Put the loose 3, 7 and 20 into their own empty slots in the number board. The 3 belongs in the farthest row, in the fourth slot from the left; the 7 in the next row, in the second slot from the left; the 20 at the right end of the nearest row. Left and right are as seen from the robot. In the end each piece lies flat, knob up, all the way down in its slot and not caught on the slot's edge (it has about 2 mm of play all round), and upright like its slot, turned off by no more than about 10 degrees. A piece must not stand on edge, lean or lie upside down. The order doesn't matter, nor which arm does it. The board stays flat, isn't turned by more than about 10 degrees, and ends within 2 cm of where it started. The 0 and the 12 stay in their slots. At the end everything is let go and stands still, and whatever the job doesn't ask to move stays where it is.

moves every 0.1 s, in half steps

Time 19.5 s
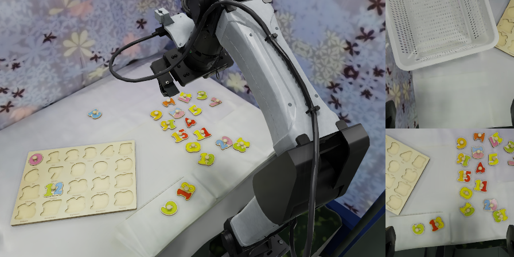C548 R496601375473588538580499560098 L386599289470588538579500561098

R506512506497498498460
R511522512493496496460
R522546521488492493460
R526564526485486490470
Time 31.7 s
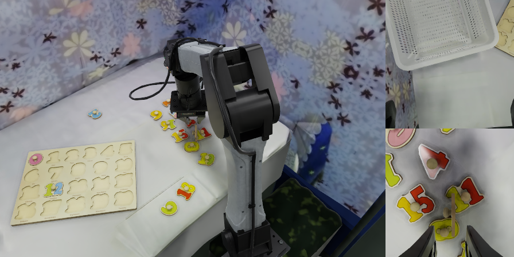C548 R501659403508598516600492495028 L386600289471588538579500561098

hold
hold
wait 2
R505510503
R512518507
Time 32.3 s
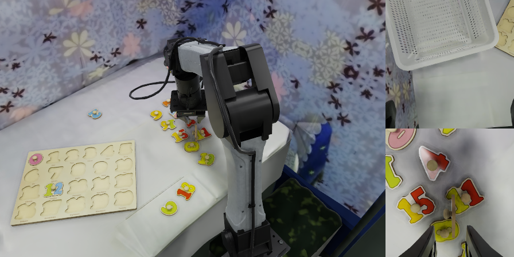C548 R501659404509598516600492494028 L386600289471588538579500561098

R511526505
R507528500
R503528492
R504530486494496498500
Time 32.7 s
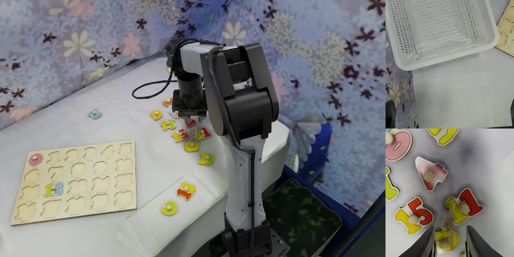C548 R502661406508598518600493493028 L386600289471588538579500561098

R505534484494496498500
R505532484494496498500
R503530483494496498500
R502530485496496500500
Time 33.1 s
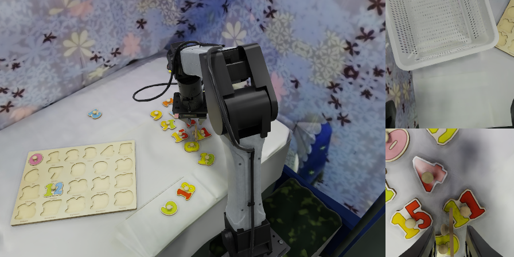C548 R502663406508598518599493493028 L386600289471588538579500561098

R502528485496496500500
R503528483494496498500
R503524483494496498500
R503520483494496498500
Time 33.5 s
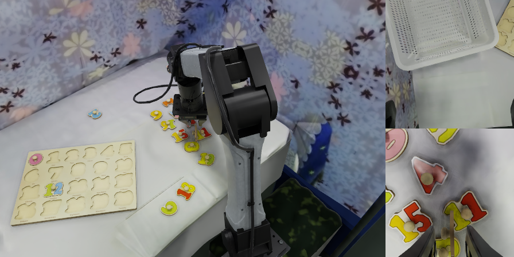C548 R502664406508598518599493493028 L386600289471588538579500561098

R503518483494496498500
R503518483494496498500
R502518485494496498500
R503514488
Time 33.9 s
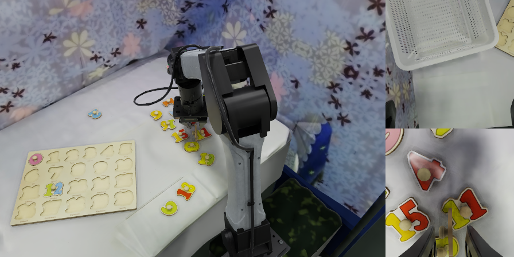C548 R503666405509598516599492493028 L386600289471588538579500561098

R500508493
R499504497
hold
hold
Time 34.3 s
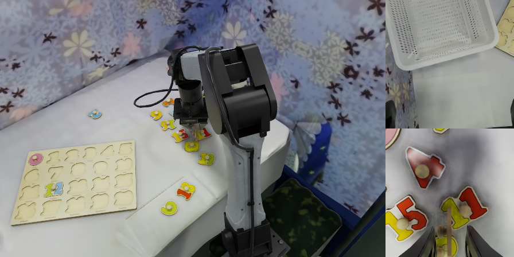C548 R503667404509598516600492495028 L386600289471588538579500561098

R498500499500500500472
R498500499502500501472
R498500499502500501492
hold
